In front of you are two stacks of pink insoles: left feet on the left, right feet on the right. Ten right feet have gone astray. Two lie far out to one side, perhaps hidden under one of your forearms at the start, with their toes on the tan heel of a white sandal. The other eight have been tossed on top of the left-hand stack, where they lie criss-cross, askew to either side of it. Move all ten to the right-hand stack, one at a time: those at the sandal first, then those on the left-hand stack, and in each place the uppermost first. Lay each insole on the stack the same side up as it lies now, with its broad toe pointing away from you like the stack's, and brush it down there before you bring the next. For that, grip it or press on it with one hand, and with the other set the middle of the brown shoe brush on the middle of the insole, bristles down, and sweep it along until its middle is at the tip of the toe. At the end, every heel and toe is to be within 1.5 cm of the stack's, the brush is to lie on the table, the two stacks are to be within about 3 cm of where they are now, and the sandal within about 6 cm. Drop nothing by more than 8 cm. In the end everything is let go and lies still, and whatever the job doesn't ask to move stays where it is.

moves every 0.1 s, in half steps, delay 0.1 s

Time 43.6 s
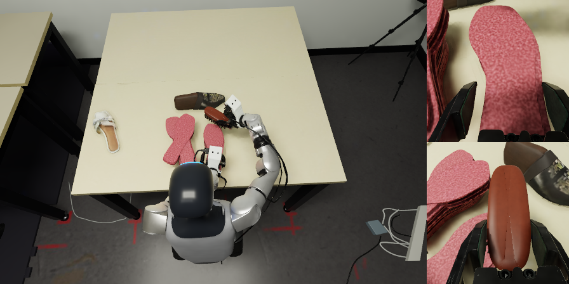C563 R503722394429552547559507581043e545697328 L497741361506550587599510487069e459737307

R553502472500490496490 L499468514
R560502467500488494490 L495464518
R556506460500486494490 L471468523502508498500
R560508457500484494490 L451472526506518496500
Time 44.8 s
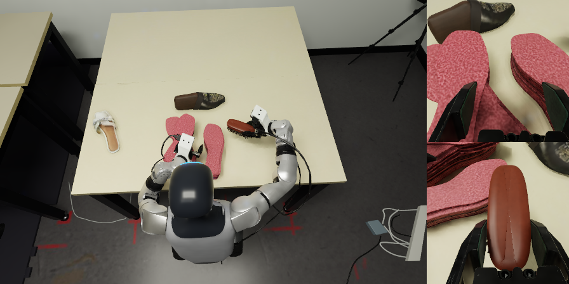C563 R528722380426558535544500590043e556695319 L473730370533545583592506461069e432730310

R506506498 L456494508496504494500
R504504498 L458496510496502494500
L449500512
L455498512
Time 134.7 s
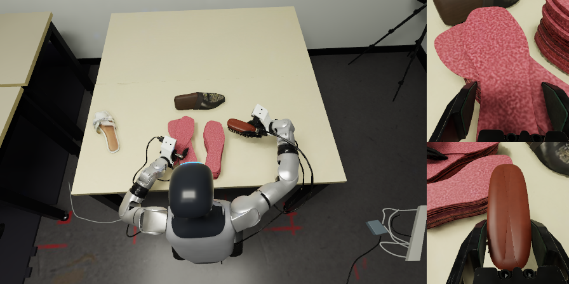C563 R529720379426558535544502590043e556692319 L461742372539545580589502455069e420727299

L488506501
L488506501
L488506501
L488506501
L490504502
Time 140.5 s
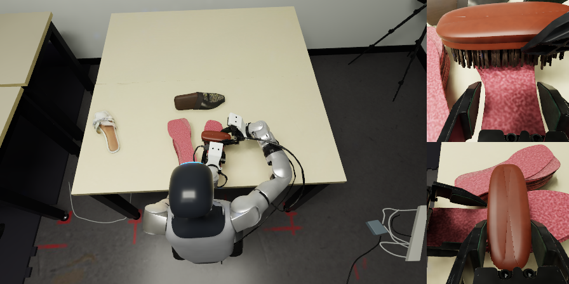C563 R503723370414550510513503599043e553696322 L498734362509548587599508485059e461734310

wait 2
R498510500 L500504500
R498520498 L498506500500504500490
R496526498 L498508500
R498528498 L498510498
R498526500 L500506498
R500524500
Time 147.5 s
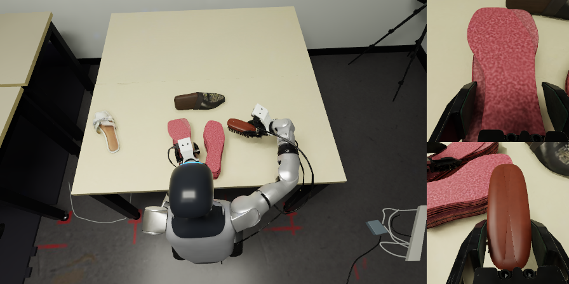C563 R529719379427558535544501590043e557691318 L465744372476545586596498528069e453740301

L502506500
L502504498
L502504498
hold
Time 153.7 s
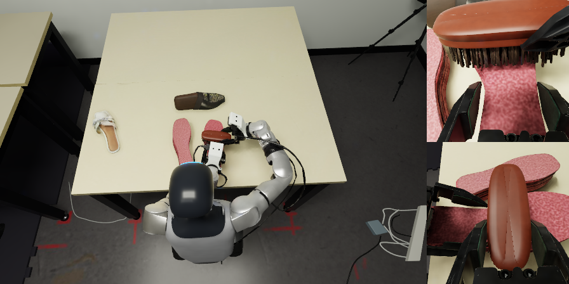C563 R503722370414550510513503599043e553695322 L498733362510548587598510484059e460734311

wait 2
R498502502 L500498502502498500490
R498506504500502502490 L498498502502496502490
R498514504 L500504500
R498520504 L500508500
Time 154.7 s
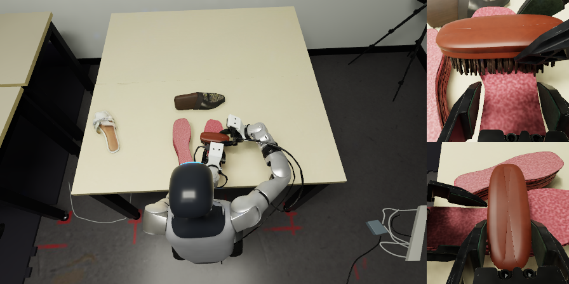C563 R501726370413548510513503599043e552697322 L498734362508547588598510486059e460734311

R501522514498510496490 L498506500
R499520528496520496490 L500506498
R496518552492532496490 L500504498
R495516572492540496490
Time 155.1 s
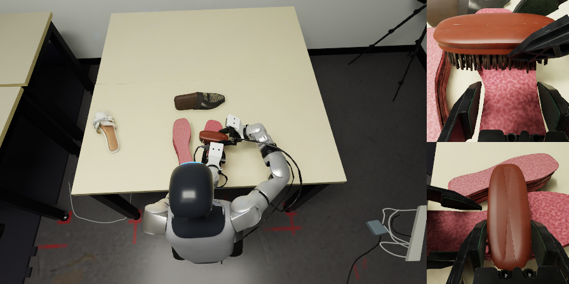C563 R500727374413547516520503598043e550698324 L498734362508547588599510486059e460734311

R494516584492544496490
R498518588492544494490
R503518560494530494490
R505518558494530494490
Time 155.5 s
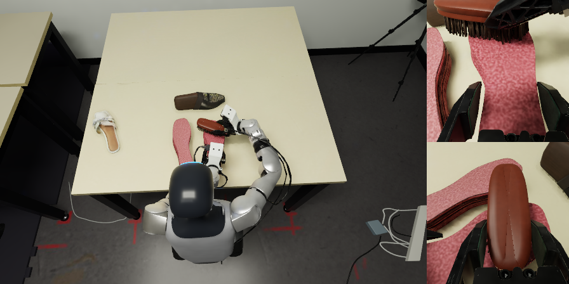C563 R497727386418548532539505592043e544699328 L498734362508547588599510486059e460734311

R503516566494534494490
R503516568492538494490
R507516558492534494490
R513516533494522494490
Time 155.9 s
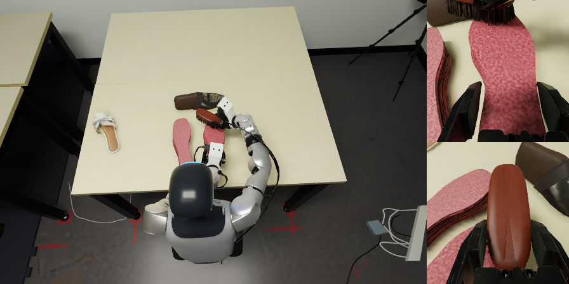C563 R495727396425549544554507584043e536698332 L498734362508547588599510486059e460734311

R513516517496512494490
R514488501498504494490
R514468499498504494490
R510460496
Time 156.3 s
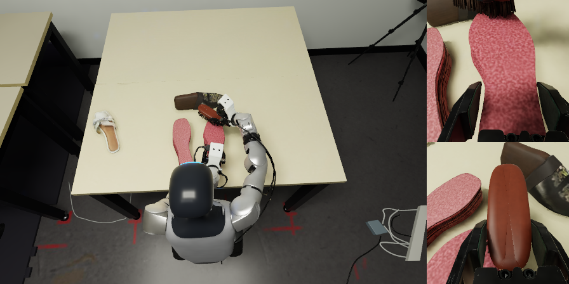C563 R497727400430551550561508579043e534697333 L498734362508547588598510486059e460734310

R505464488500494500490
R517476485502492500490 L498500502
R515484489502494498490e516496495 Le500500500
R511490488500492498490 L500500500
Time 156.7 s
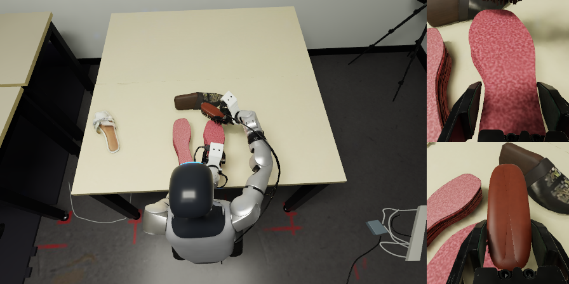C563 R500722398430552549560508579043e538694332 L498734362508547588598510486059e460734310

R511494488500494498490 L498498500
R519496489500494498490
R517494489
R512494491502494498490
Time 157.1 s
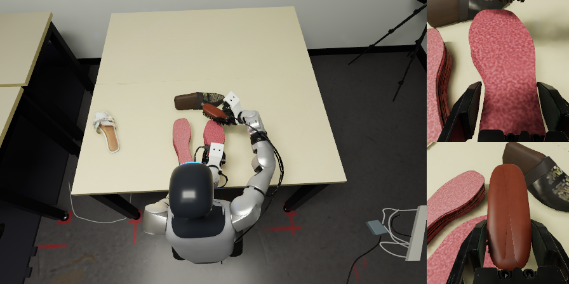C563 R502721396428552546558508581043e540694331 L498734362508547588598511486059e460734310

R514494491 L500498502
R512494491502494498490
R510494494
R504496498
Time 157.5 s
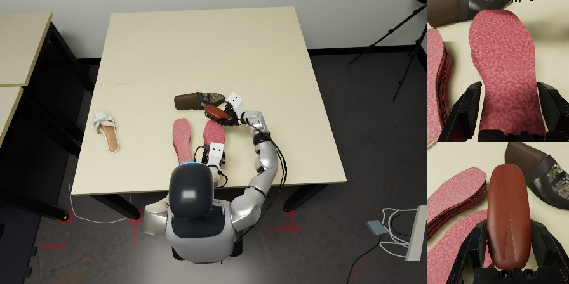C563 R504720395427552544556508583043e542694330 L498734362508547588598510486059e460734310

R504498500
hold
hold
hold
hold
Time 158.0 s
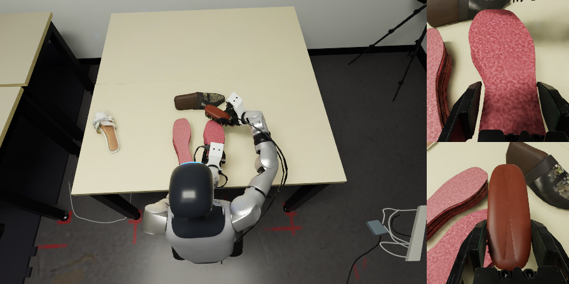C563 R504720394427552544555508583043e542694330 L498734362508547588598510486059e460734311

hold
hold
hold
L500498500500500498514
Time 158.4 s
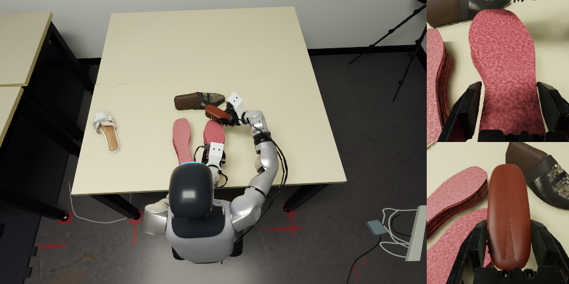C563 R504720394427552544555507583043e542694330 L498734362508547588598510486059e460734311

L500500500500500498512
L500500498500500500509
hold
hold
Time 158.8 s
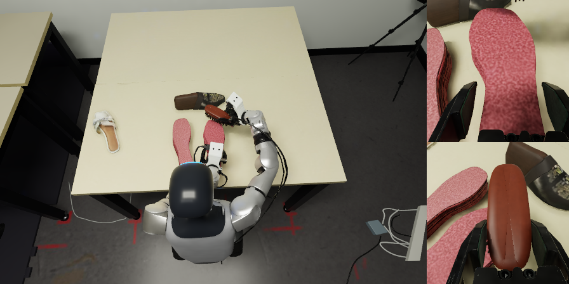C563 R504720394427552544555507583043e543694329 L498734362507547588599510486069e460734311

hold
R527506487500514498490 L502478508502506498500
R553510472500526496490 L501458516504512498500
R545506470498524500490 L499458518504510498500
R527500467500520502490 L467474517506512496500e480500505
R535500470500524502490 L439486517506514494500e446510498
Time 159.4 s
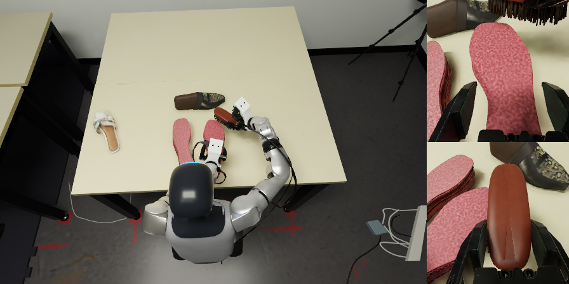C563 R513721390435554553566505575043e553694322 L497729365514546588597510480069e458732313

R549504472500526500490 L431486517508514494500
R543500472500524500490 L433482511506512492500
R549502470500526500490 L432482503504508492500
R547502472500526500490 L434484501504506492500
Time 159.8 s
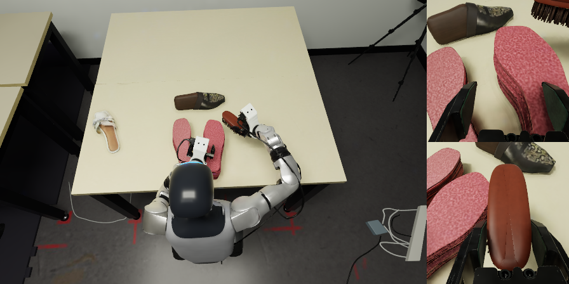C563 R524723385447557563578503562043e559693314 L484728367520542588596508474069e448734312

R541516474500524500490 L434484501502504492500
R541528478502524500490 L426484503502500492500
R543534480502522500490 L430484503502498492500e429484483
R539540484504520500490 L430484501500496494500e429482479
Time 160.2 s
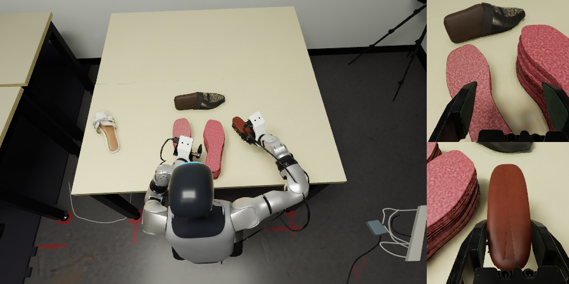C563 R531728380456559568585502552043e563692307 L473726367522541588596506473069e438733310

R539548486504522500490 L432484501500496492500
R541556484502522498490 L432484501498494490500
R533554487502516500490 L432484501500492492500
R522550493500510500490 L442482501500492494500
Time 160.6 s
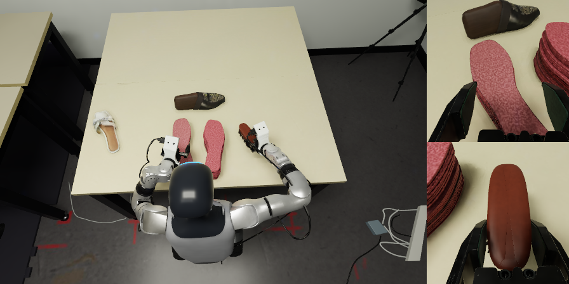C563 R537737377465558573591502542043e565694303 L462725367522542588597503475069e428731306

R516546497500508498490 L450486502500492496500
R518542497500506496490 L458488502500494496500
R518538495500506498490 L462494502500494498500e473486483
R516532495 L466494502500494498500e477486485
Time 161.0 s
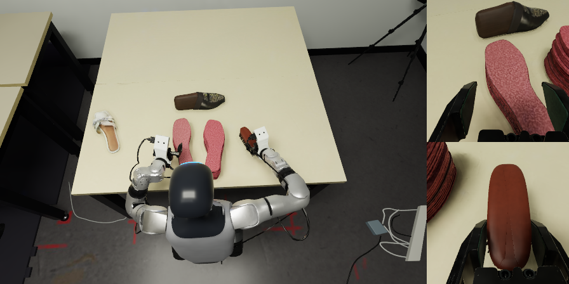C563 R537744376466558574592502540043e565698303 L455724366520541589597500478069e423729303

R514526495 L472492505500494498500
R512524495 L482492505
R510524496 L486494503
R508526494 L490496504
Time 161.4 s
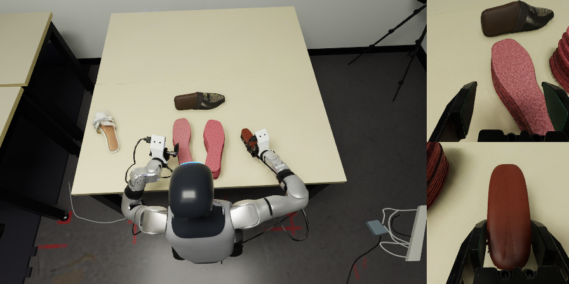C563 R539747376468557575592502538043e564700303 L452723366520542589598500479069e421728301

R508526494 L488496503
R508520494 L488496503
R510514494 L488496503
R510510494 L490496504
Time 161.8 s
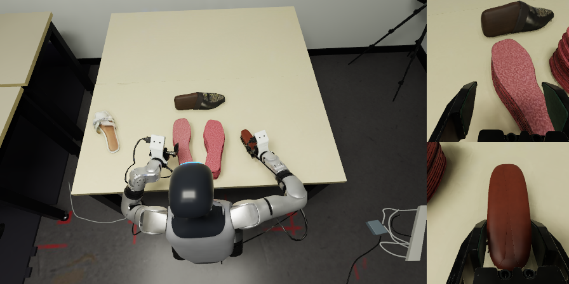C563 R539750376468557575592502538043e564702303 L451723366519542589598499479069e421727301

R508510494 L494498502
R508510494
R508510494
R506506496
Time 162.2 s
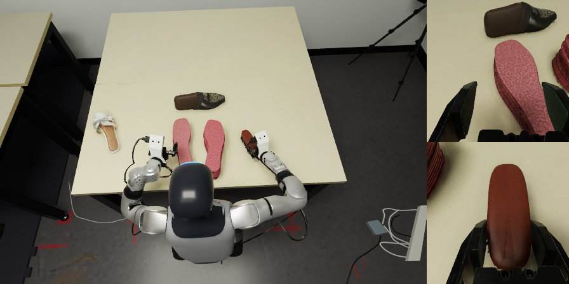C563 R539750376468557575592501538043e564702303 L450723367518541589598499480069e421727301

R504506496
R502506496
R502504498
R502504498
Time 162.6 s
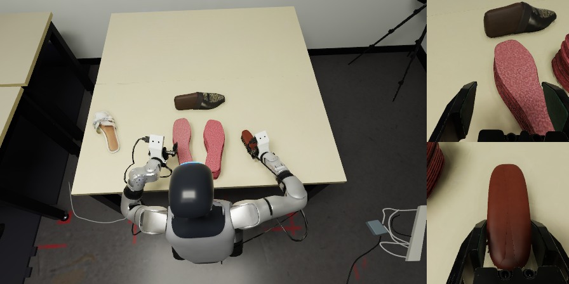C563 R539750376468557576593502538043e564702303 L451723367518542589598499480069e421727301

R502504498
R500504498
R500504498
R500504498
R500504498
R500504498
R500504498
R500504498
hold
R500502498498500498529
R500502498498500498529
R498496502502500500524
R498486508506500502506
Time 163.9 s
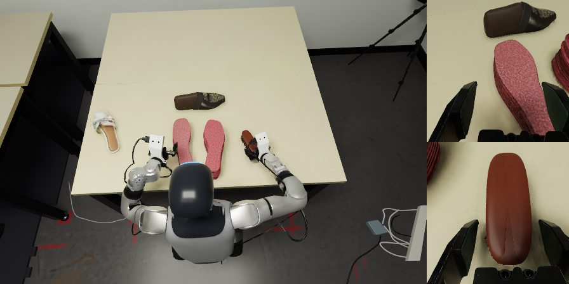C563 R540753374469561573593502538067e564702303 L451723367518542589598499480069e421727301

R498488508
R498490504
R500492504
R500470502
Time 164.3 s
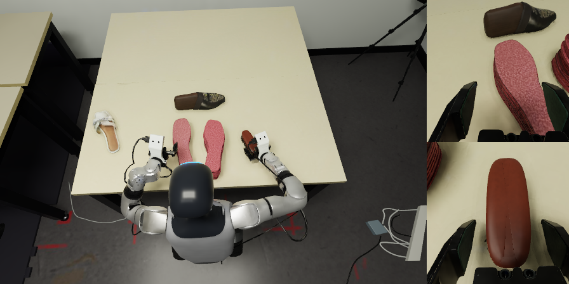C563 R540752375469559575593501538071e564701303 L451723367518542589598499480069e421727301

R502448502
R505410488
R505388472
R501420476
